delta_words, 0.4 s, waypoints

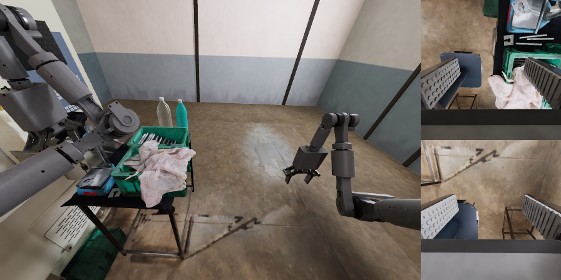R 416 539 439, 1 100 -1, 100 -1 1, 81. L -433 295 342, 0 100 -1, -4 1 100, 81. Base. Camera 629, 1 57 82, 100 -2 0

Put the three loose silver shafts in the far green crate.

L right 0 tipaway 0 B513486500
